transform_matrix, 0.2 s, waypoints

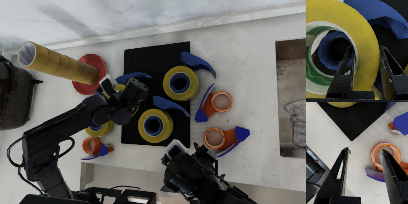R 193 -122 157, 36 34 -87, 70 -71 1, 42. L 395 102 121, 49 30 -82, 54 -84 1, 29. Camera 277 -211 719, 12 34 -93, -3 -94 -34
right matrix: 0.619 0.700 0.356 0.193 0.611 -0.714 0.341 -0.122 0.493 0.007 -0.870 0.157; gripper: 0.042
left matrix: 0.683 0.542 0.490 0.395 0.451 -0.840 0.302 0.102 0.575 0.015 -0.818 0.121; gripper: 0.029

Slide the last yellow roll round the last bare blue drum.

right matrix: 0.619 0.700 0.356 0.193 0.611 -0.714 0.341 -0.122 0.493 0.006 -0.870 0.157; gripper: 0.043
left matrix: 0.693 0.542 0.475 0.396 0.449 -0.841 0.303 0.104 0.563 0.003 -0.826 0.113; gripper: 0.000
